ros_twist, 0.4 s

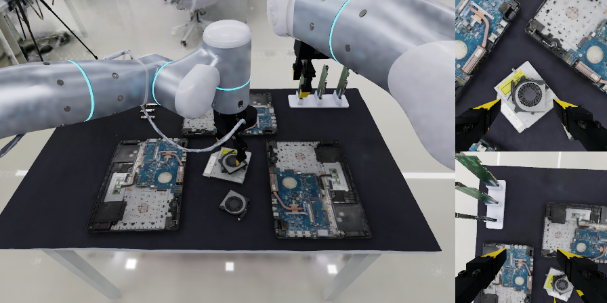R 789 -215 208, 3 -1 -100, -100 -1 -3, 83. L 655 3 70, 2 0 -100, -85 -53 -1, 84. Camera 110 11 679, 67 0 -74, -4 -100 -3

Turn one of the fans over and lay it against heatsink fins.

right_twist: {linear: {x: -0.052, y: 0.048, z: 0.048}, angular: {x: -0.08, y: -0.33, z: 0.62}}
right_gripper: {position: 0.085}
left_twist: {linear: {x: -0.003, y: -0.002, z: -0.074}, angular: {x: 0.00, y: 0.02, z: -0.02}}
left_gripper: {position: 0.085}
